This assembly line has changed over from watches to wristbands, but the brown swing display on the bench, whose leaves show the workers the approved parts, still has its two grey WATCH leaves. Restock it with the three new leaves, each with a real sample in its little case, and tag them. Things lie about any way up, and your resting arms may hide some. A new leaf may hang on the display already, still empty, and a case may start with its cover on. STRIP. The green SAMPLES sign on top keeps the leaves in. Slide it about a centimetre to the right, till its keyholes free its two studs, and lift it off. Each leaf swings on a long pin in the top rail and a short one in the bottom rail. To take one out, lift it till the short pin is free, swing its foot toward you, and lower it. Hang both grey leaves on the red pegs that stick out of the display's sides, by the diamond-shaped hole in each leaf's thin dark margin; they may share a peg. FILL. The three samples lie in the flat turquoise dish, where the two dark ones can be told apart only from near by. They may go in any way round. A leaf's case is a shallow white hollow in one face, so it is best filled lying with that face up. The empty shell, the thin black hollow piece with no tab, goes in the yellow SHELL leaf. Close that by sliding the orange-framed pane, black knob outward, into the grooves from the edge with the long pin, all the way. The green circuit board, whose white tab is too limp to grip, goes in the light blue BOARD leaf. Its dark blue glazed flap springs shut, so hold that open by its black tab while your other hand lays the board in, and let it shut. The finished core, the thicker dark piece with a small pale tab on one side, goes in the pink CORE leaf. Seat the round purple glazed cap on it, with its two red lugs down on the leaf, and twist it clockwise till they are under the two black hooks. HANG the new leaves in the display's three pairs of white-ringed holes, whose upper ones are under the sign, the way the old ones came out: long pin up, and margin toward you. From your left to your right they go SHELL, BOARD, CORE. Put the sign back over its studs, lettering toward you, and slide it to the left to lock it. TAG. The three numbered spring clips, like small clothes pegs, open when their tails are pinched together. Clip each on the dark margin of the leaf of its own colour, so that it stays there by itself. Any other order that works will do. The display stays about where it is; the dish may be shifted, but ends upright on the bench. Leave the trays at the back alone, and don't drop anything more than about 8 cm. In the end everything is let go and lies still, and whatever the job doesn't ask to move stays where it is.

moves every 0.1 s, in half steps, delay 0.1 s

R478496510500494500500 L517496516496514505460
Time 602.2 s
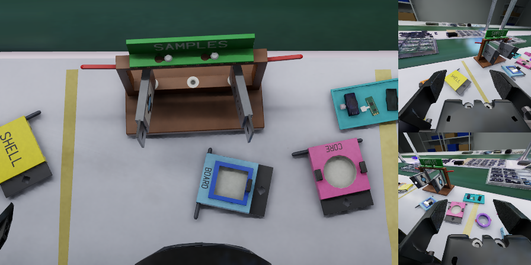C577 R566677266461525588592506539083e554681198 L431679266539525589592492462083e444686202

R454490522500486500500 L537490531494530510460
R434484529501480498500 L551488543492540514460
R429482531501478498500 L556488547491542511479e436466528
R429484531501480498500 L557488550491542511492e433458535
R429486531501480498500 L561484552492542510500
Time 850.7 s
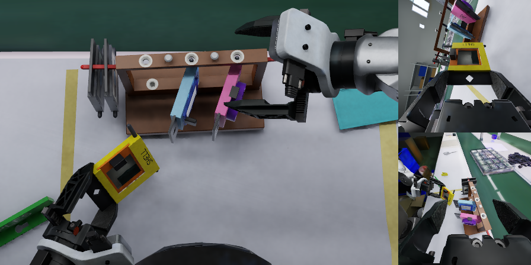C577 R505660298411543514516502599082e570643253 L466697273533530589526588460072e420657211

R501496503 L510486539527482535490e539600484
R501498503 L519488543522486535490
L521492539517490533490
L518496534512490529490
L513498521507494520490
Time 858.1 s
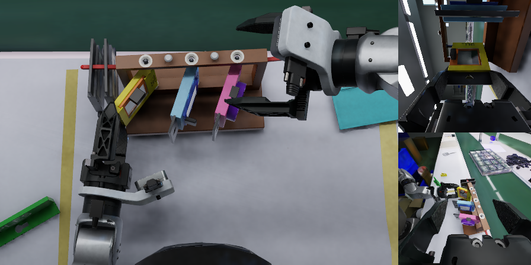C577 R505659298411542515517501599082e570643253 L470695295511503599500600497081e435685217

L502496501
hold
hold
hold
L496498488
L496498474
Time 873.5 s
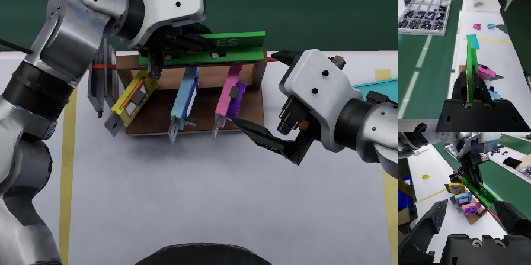C577 R511660292425548546553501585082e577639240 L502675311577564500504495400006e448649269

L500508500
L500504500
L498504499
L497504501
L498504499
L497504501
L498504499
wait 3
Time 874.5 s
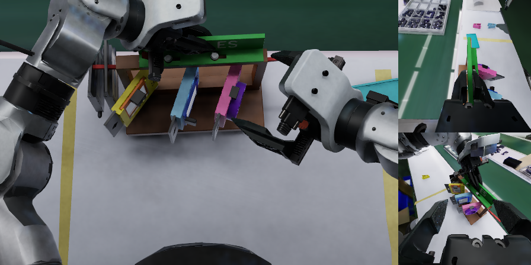C577 R511660292425548546553501585082e577639240 L502676310577564500504495400006e448650269

hold
L497500501506500500507
L496498500513500501500
L496498500511502500500
L496498500
L498498499
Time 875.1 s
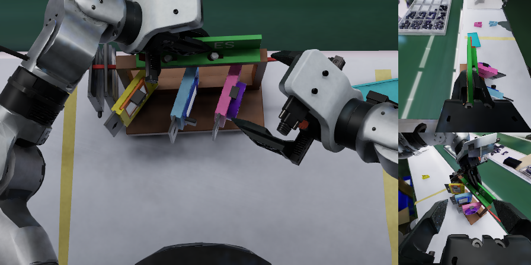C577 R511660292425548546553501585082e577639240 L501676311577564503504500400006e446650268

L496498498
L495498496
L498498495
L498498495
L499498493
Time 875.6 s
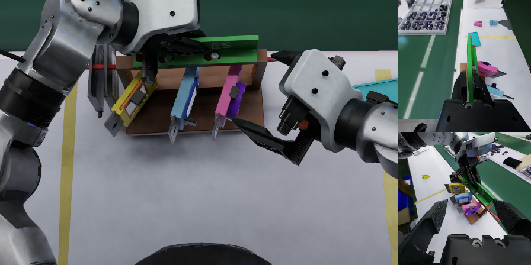C577 R511660292425548546553501585082e577639240 L500676310576565504504501400006e445650268

L495498496
L494500498
L492500499
L494500500
hold
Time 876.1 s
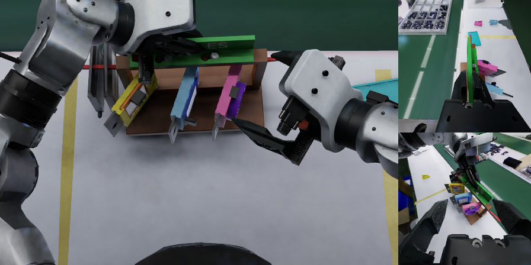C577 R511660292425548546553501585082e577639240 L499676310577564504504501400006e445650267

hold
hold
hold
R500500500500500500466 L498500499498500499529
R500500500500500500466 L498500499498500499529
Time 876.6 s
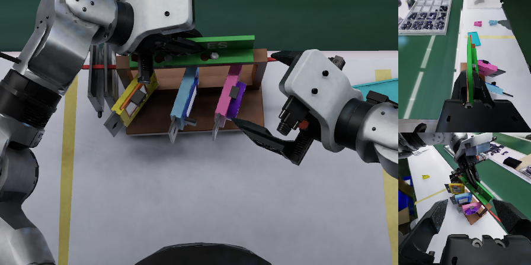C577 R511660292425548546553501585069e577639240 L499676310577564502503500400016e445651267

R500500500500500500479 L499498502500498500518
hold
hold
hold
hold
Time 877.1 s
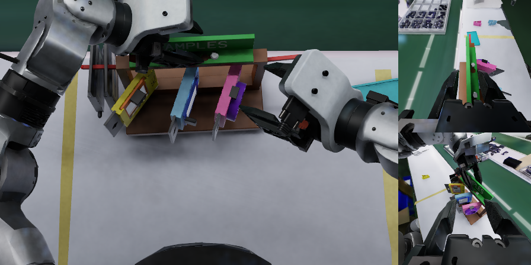C577 R511660292425548546553501585049e577639241 L498676310577564503504499400034e444650267

R522516516492506494500 L498496499
R544532529482512490500 L492492499
R560542543478518486500 L489490500
R566546539476520485500 L487488499
R571548532476520485500 L488486497
R567544526478520486500 L487486499
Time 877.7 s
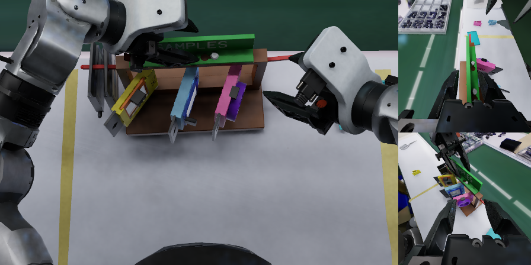C577 R521668298435561545562509578049e576640242 L496675310576565503504500400034e444650267

R568542520477520488500 L490486498
R570542514475520487500 L490486498
R567538511479520489500 L489488500
R568538504479520487500 L489486500
R572540500478522486500 L487486499
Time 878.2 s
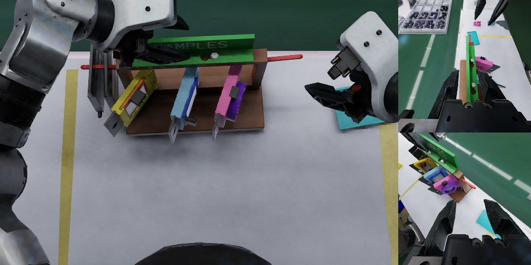C577 R535677301446573542573515567049e576640243 L494672310576565503504500400034e442648266

R570536499479520487500 L487486499
R571534495479522487500 L487488499
R576536490477522488500 L487488499
R572532489479520489500 L489488500
R573532485479520487500 L489486500
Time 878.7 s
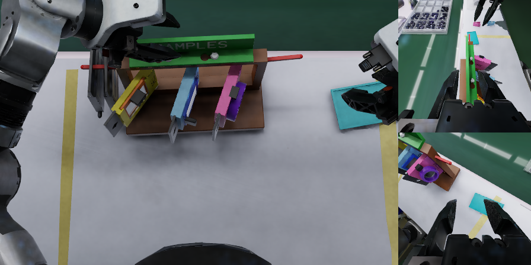C577 R549686299459584535583519552049e576640243 L491670310576565503504500400034e441647265

R574532479478522486500 L487486499
R571530480479520487500 L487488499
R574528474478520486500e500508500 L488490497501498498500e486484492
R575530471478520484500 L487490495501496498500e481484488
R573526472480520485500 L489496491
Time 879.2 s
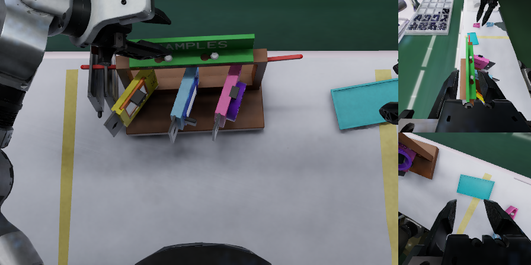C577 R564693294471593524591519537049e576641243 L488667310577564505506501400034e439645264

R572524467480520485500 L493500486499498497500
R575528460478520484500 L490500487499496497500
R574526457478520484500 L488500486499494497500
R577526452479520483500 L493496486500494496500
R576528447480522481500 L489496485500494496500
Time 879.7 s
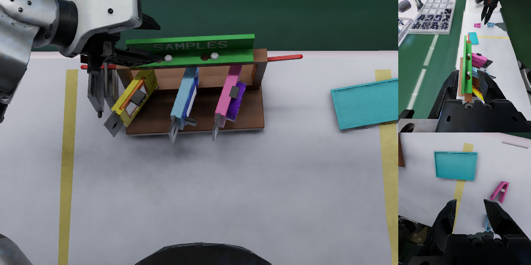C577 R577699287482597514596514522049e576642243 L485667307577563508509501400034e435644261

R572526448480520481500 L489496485500494496500
R552516463486514486500 L493496491
R546512467489514489500 L495496491
R541512469491512490500 L493498491499496497500
R543510470492512488500 L491498490499496497500
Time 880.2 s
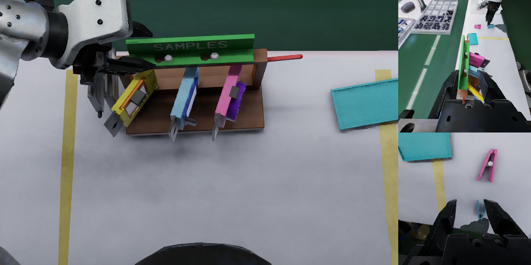C577 R587703279491599505599508511049e577643242 L483666305578562510512502401034e432644258

R537506474494510489500 L493498491500496496500
R533504477495510491500 L494498493
R528504479495508491500 L493498495
R524504484496508494500 L497498497
R521502485496506494500 L497500497499498497500
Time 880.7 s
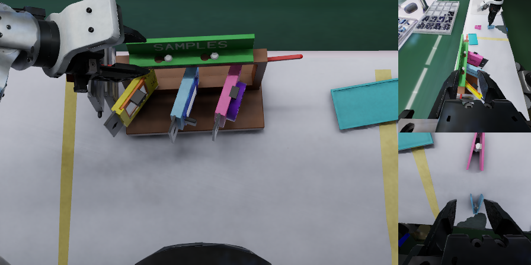C577 R591705275495600502600504505049e577643241 L482665303578561511513502401034e429644256

R520502484496506494500 L497500497
R520502484496504494500 L495500496
R520502484496506494500 L497500497
R519502486498506495500 L496502498498496499500
R516500487498504495500
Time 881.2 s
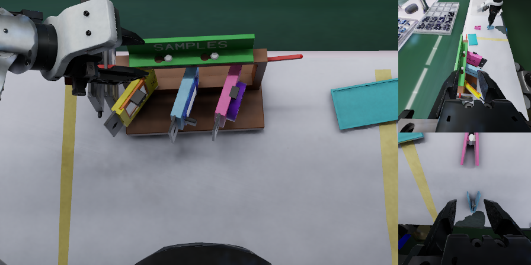C577 R594706273498600501600502503049e577643241 L482665302579561512514502401034e429644255

R510498491
R508496497
R506498496
R507498494
R506498496
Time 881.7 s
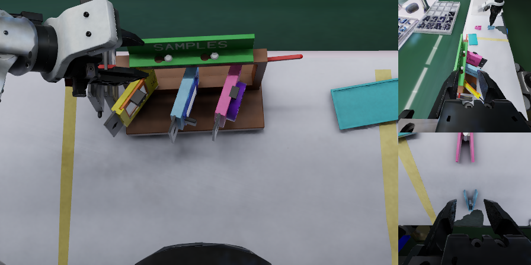C577 R595705273499600501600501502049e577643240 L482665302579561512515501401034e429644255

R503500497
hold
hold
hold
R503508503500494500500
R503516508498486499500
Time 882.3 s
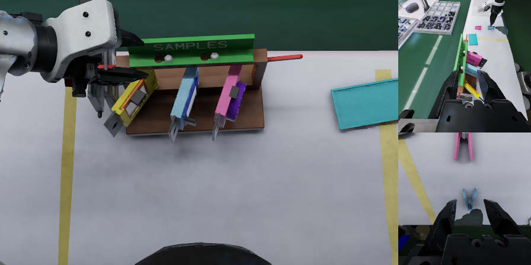C577 R595706272499600500600501502049e577644241 L482666302579561512515501401034e429644255

R506524507499488497500
R505526504499494497500
R504524500
R502516501
R499512502
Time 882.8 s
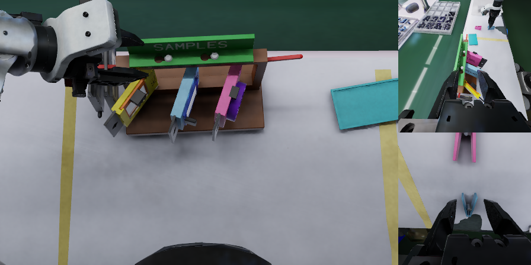C577 R596710273500600499600500507049e577646242 L482666302579561512515501401034e429644255

R498512504
R497516501
R500516500
R500516500
R499514502
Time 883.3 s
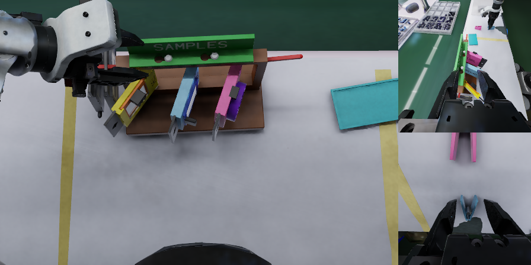C577 R596713273500600499600500508049e577647242 L482666302579561512515501401034e429644255

R497508501
R497504501
hold
hold
hold
R498502499500500500460 L500500500500500500540
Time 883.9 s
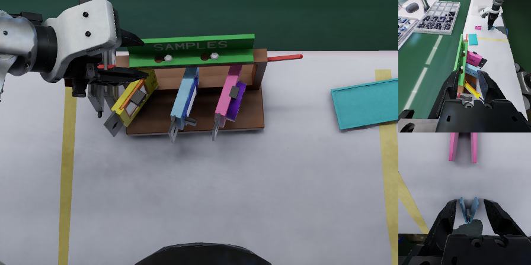C577 R596714273500600500600500507049e577648242 L482666302579561512515501401034e429644255

R498502499500500500460 L500500500500500500540
R498502499500500500466 L500500500500500500535
R500500500500498500485 L500498500500500500515
R500500500500498500486 L498500499500500500506
R501500498500500500486
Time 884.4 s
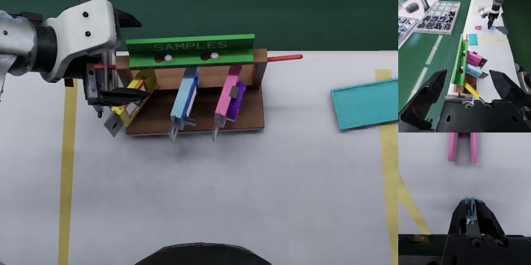C577 R596714273500600500600500507015e577648242 L481666302579561513515501401082e428644255

R501500498500500500486
R500500500
R495470502497494501490 L495500496502502496500
R490442504496488500490 L490500492502500494500
R492444503494488498490 L492500492502500494500
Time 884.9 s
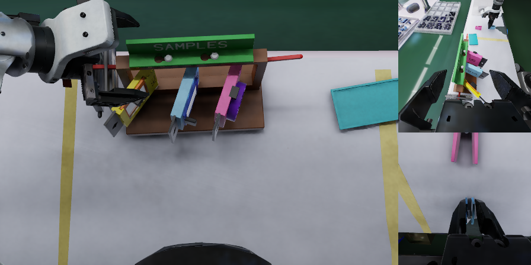C577 R594710275499600500599501511015e577647242 L480666302579559513516501401082e428645254

R480466500490478498490 L493498491504502495500
R465480505487466499490 L491498490505502493500
R453480509489456500490 L486500488503500493500
R449484507492454499490 L486498486504500491500
R445488503493454501490 L486498486504500491500
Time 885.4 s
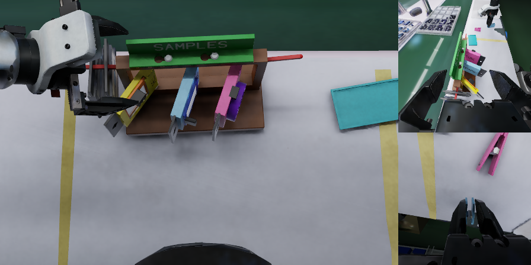C577 R586704276499600493594504535015e576642243 L477667300582556514516501401082e425645250

R444490505496454500490 L486498486504500491500
R441492506497454501490 L488498486504498491500
R439492505499454502490 L488498486504498491500
R436492503501452503490 L486498486503498493500
R434492503501452503490 L486498486503498493500
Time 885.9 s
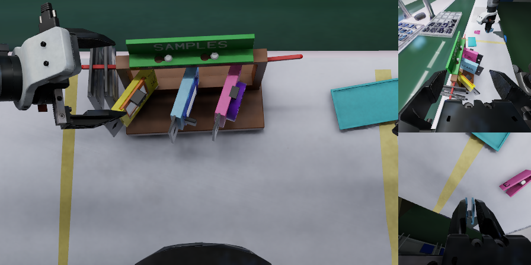C577 R573703276499599490576508564015e576641244 L473667296585551517518502402082e422646244

R435492501503452503490 L486498486503498493500
R435492501503452503490 L489500485504498491500
R430494501503452503490 L488498486504498491500
R430492501503452503490 L486498486504498491500
R429492498503452503490 L486498486503496493500
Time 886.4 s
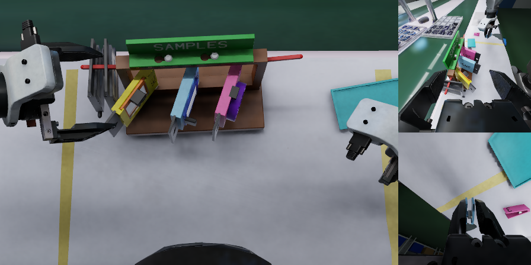C577 R558702275499599489549510587015e575640246 L470668293587546520521502402082e420645239

R432492497503452503490 L486500486503496493500
R429492498503450503490 L486498486503496493500
R429492498506452502490 L488500488504496491500
R430492497506452502490e479514535 L486500488502496490500
R430492497506452502490 L486500486501496492500
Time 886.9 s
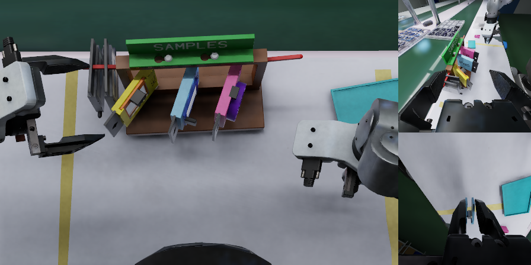C577 R543701273500599489515511598015e571641252 L467669290588541523524502403082e419642234

R428488500507452503490 L485502485501496492500
R428486500506452502490 L485504485501496492500
R430490497506452502490 L485504485501494492500
R430492497506454502490 L484504487500494494500
R427492498505454504490 L485504485500494494500
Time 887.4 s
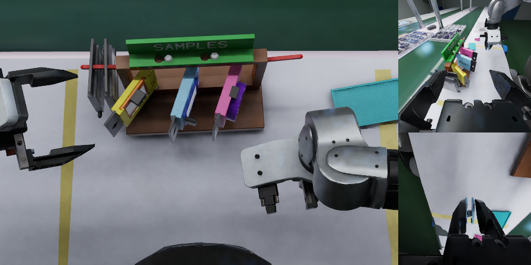C577 R528699271500600491480509598015e563643260 L463669287589536527528503404082e419640231

R425492499505452504490 L485506485499494493500
R425492499506452502490 L483506484499494493500
R426492500506452502490 L484506482499494493500
R426494501506454502490 L484506482499492493500
R425496503507454503490 L484506480498492495500
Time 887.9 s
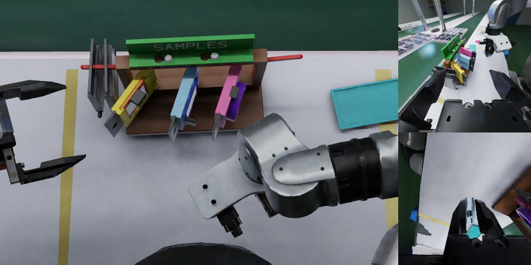C577 R512699269501600492446507584015e551643268 L460669284590531530531502405082e419637229

R425498503507454503490 L484506482498492495500
R424498505507454503490 L484506480498492495500
R423500507507454503490 L484506480498492495500
R425500508507454503490 L484506480496492494500
R451498508506470502490 L486508486497494497500
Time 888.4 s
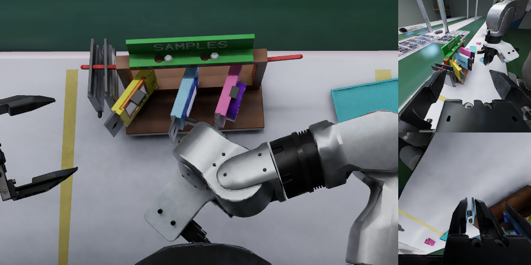C577 R496700268501600495421504561015e538642271 L458669280590528535536502407082e420633227

R455500509506472502490 L488508486496492498500
R457500510506472502490 L488508486496492498500
R451500508507470503490 L488508486494492498500
R468496508506480502490 L489508491494494498500
R471496507506482502490 L489508491494496500500
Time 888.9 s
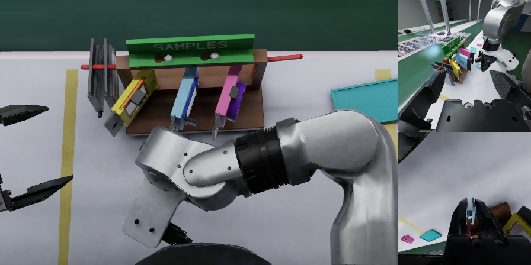C577 R489701269501600496411503545015e531643272 L457669278589525538539501408082e421631226

R473496508505484504490 L491510490496496500500
R472498505505484504490 L491510490496494500500
R475498507506486502490 L490510492496494500500
R476496505504488502490e479488498 L490510494494494500500
R478496506504488502490 L490510494494496500500
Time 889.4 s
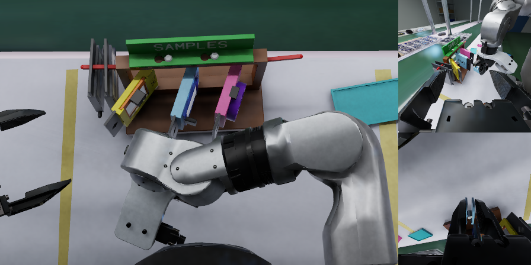C577 R485702270501600498407502536015e528643271 L456669277589525539540501408082e421631226

R481496503503490503490 L490510492494496500500
R481498499501490503490 L492510492495496502500
R482496501503492503490 L492510492495496502500
R484494502504494502490 L492510492495496502500
R488492502 L492510494495496502500
